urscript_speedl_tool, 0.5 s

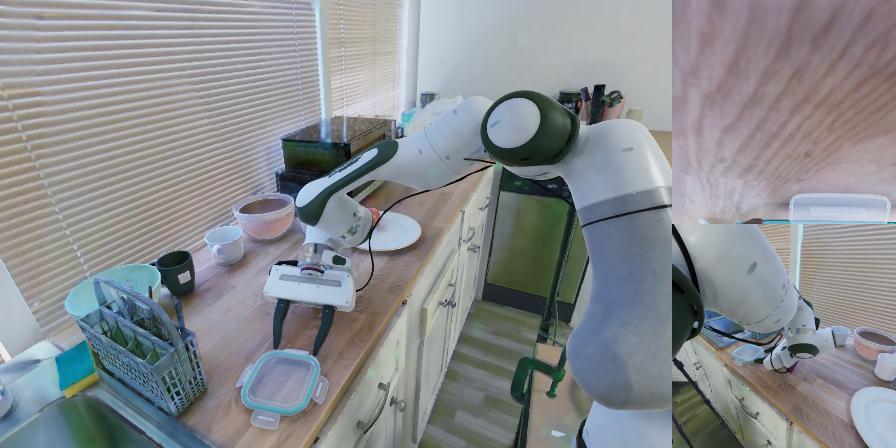R -110 551 546, -22 49 -84, 97 0 -26, 78. Camera 813, -3 46 89, 100 5 0

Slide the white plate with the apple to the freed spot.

speedl(in_tool([-0.043, 0.003, -0.181, 0.01, 0.54, 0.00]), a=5)
rq_move(24)
